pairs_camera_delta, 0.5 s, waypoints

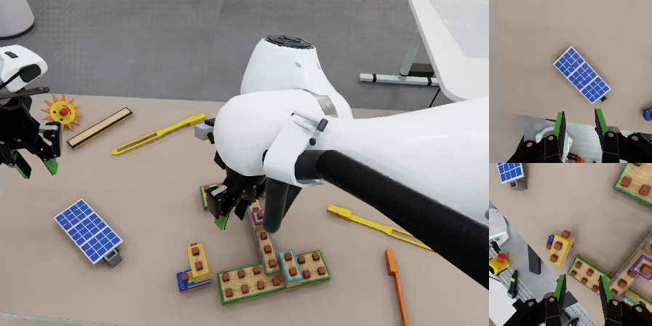R -25 101 687, -25 76 60, 73 -26 63, 47. L -359 9 642, 1 62 79, 99 -14 10, 42. Camera 738, 0 -64 -77

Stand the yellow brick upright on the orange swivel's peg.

R: position x=-44 y=+17 z=-7 rotation rx=-10.0 ry=+19.6 rz=-3.6 grip=+1 | L: position x=-4 y=-2 z=-1 rotation rx=-0.7 ry=-0.7 rz=-0.2 grip=+1
